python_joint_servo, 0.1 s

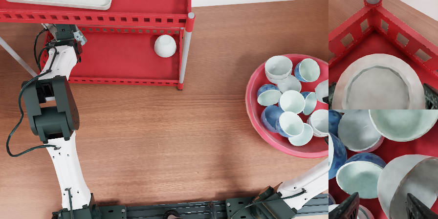R joints -55 130 107 -76 -36 -85, 320 -516 101, 39 45 -81, 52 -83 -21, 45. L joints 5 141 108 -14 -20 -24, 611 362 45, 59 39 -71, 59 -81 4, 78. Camera 33 38 899, 33 -2 -95, -6 -100 0
right.servo_j([-0.953, 2.272, 1.870, -1.334, -0.630, -1.477])
right.gripper.move(0.045)
left.servo_j([0.086, 2.464, 1.879, -0.253, -0.349, -0.423])
left.gripper.move(0.078)

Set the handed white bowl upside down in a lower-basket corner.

right.gripper.move(0.041)
left.gripper.move(0.042)
